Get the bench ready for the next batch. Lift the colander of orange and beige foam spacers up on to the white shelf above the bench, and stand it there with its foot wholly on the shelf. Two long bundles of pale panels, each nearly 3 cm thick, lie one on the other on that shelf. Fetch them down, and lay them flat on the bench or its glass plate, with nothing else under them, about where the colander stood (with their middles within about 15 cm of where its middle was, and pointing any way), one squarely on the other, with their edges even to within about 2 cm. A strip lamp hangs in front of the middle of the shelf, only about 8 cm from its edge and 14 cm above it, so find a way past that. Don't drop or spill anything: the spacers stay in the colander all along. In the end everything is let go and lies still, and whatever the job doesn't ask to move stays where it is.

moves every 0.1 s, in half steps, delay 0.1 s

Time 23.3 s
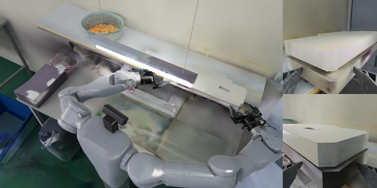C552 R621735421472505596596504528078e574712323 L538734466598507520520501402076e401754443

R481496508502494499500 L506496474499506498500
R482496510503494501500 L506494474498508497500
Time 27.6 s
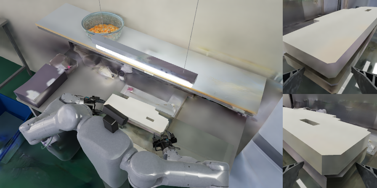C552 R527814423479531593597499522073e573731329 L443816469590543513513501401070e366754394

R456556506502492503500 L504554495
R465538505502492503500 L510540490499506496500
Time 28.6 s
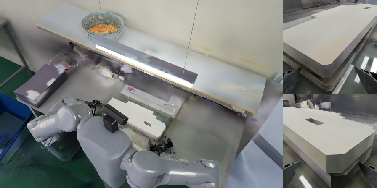C552 R524826422474530592596500527083e569741333 L441828469590542510511501401082e370759399

R507500495 L496500501
hold
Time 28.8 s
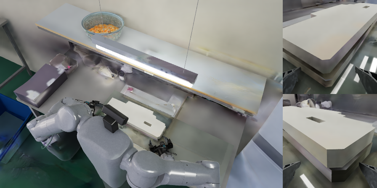C552 R524826422475530592596500527082e569741333 L440828470590542510511501401082e370759399

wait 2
R509494489 L487494502
R517488479 L474490501
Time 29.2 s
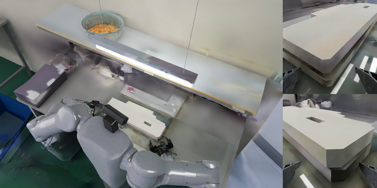C552 R524826421474529592596500527082e570740332 L440827470590542510511501401082e370758399

R527470465 L456472503
R532452459 L447456500
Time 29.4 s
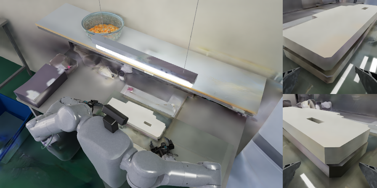C552 R526824418474529592596500527082e571738328 L436825470590542510511500401082e368756398

R537440458e509452417 L447444500
R536434461e500452408 L448440499
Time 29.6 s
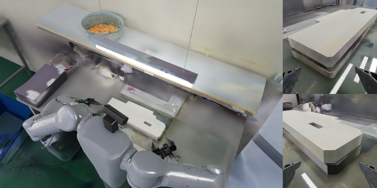C552 R529818413473530591596501528082e572733321 L430819470590542510511501401082e366753397

R531446471 L463452499
R524460481 L473466499
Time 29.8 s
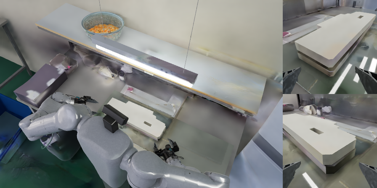C552 R532812410474530592596500527082e572729313 L426813470590542510511501401082e364750396

R512480489 L486484497
R508492497 L496496501
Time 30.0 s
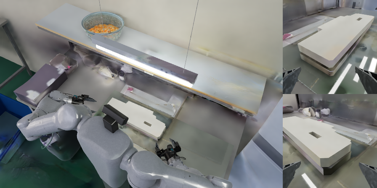C552 R533810409475529592596500527082e571727310 L425811470590542510511501401082e363748395

L502500499
hold
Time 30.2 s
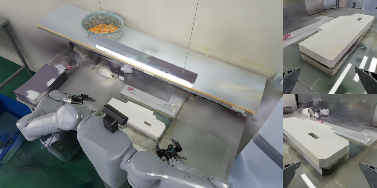C552 R533810409475529592596500527082e571727310 L425811470590542510511501401082e363748395

hold
hold
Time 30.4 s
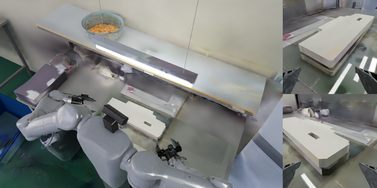C552 R533810408475529592596500527082e571727310 L425811470590542510511501401082e363748395

hold
hold
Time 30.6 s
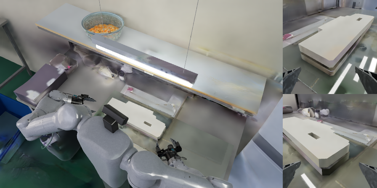C552 R533810408475529592596500527082e571727310 L425811470590542510511501401082e363748395

hold
hold
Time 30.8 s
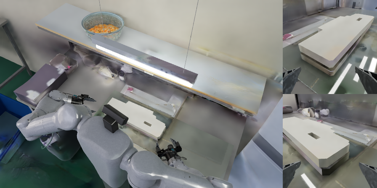C552 R533810408475530592596500527082e571727310 L425811470590542510511501401082e363748395

hold
hold
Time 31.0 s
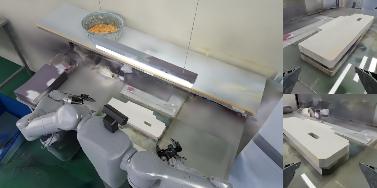C552 R533810408475530592596500527082e571727310 L425811470590542510511501401082e363748395

hold
hold
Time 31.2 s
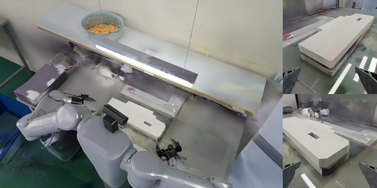C552 R533810408475530592596500527082e571727310 L425811470590542510511501401082e363748395

done
